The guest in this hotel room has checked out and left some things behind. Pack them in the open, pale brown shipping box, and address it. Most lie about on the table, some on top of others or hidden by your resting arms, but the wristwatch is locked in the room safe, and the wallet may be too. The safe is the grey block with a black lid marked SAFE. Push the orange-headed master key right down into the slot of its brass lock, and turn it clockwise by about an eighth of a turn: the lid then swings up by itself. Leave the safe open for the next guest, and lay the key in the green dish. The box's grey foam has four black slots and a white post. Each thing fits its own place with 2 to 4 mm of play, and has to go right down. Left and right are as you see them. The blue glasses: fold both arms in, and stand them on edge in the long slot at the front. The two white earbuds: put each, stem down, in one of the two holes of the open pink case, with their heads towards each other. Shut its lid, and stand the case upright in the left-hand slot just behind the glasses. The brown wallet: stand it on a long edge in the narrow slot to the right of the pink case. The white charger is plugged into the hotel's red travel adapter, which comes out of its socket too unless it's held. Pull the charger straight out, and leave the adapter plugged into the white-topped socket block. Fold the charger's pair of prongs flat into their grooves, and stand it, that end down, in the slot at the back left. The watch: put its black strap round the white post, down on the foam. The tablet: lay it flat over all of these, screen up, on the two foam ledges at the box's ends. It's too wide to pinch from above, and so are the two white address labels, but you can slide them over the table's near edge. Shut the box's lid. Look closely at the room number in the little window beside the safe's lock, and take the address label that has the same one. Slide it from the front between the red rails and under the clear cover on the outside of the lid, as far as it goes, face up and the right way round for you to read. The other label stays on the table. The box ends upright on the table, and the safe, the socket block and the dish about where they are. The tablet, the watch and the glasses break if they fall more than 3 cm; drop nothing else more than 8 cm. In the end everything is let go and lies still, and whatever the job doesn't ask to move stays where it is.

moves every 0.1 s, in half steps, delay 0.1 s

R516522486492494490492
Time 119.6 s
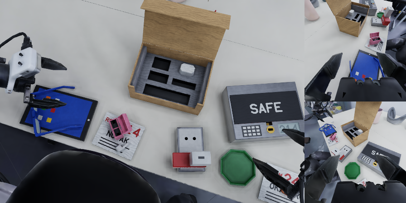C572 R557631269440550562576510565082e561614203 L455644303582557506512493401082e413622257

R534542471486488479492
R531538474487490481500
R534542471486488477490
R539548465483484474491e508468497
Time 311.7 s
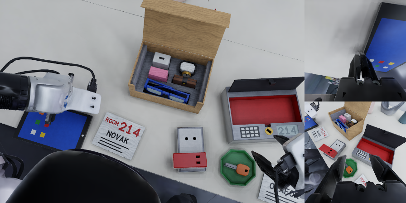C572 R558638270457561567584501554052e561586204 L447669300476596516484513402000e430595283

L494510477490498501500
L492510477491498503500
L495508487491498503500
L498506494490498501500
L501504502490498501500
L504502511494502500500
L505494509
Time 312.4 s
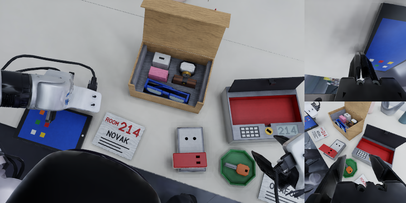C572 R558638270457561567584501554052e561586204 L447668300475596512486508401000e430595283

L505488507
L505462507
L503440509
L498438507518504496514
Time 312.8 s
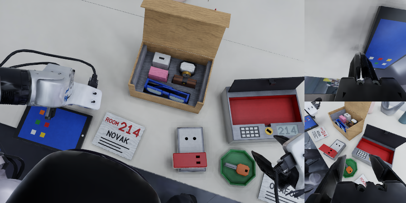C572 R558638270457561567584501554052e561586204 L447665300476597510485506401000e430593282

L494452506530510489506
L494458506539514484500
L503458514545518482500
L505462513545518482500
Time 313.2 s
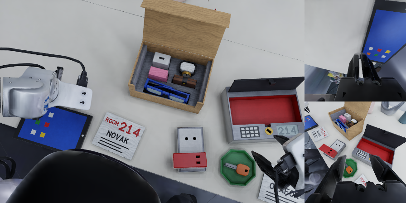C572 R558638270457561567584501554052e561586204 L444657300484595528482525405003e422588274

L503464514545518482505
L503466514547518482506
L503470509545518482505
L503474509543518483500
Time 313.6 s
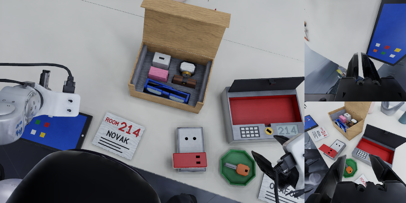C572 R558638270457561567584501554052e561586204 L442652302495585552480550416006e414588262

L506474511543520483500
L506476511545520484500
L509476507545520484500
L508478506545520482500e502480470
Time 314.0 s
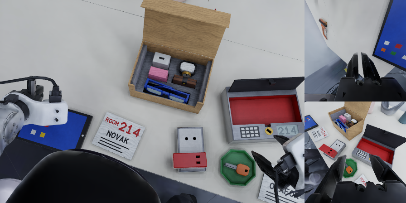C572 R558638270457561567584501554052e561586204 L441649303506572569479569430006e410587251

L505480502545518482500e505478483
L503476508545518482505
L505468513548516479505
L496482499542514481500
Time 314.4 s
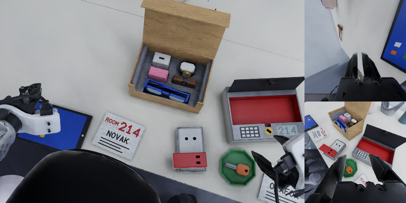C572 R558638270457561567584501554052e561586204 L440646304520551584481586453009e411585248

L492486494540514482500
L492490488540514482500
L486490484540514482500e505520556
L481496471538514482500e507530563
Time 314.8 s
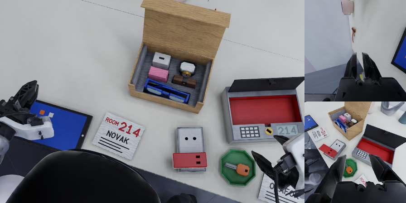C572 R558638270457561567584501554052e561586204 L440644304532525591487597478011e411587252

L477494466540512482500
L479490457535510486507
L474504437521508493507
L474508426515506495500
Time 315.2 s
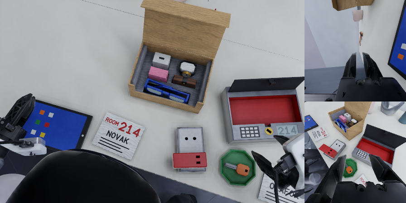C572 R558638270457561567584501554052e561586204 L436647295541509591494600493015e411594261

L506480475527510486500e474524443
L509468488538510487500
L500478477532512493500
L501498455520514495500
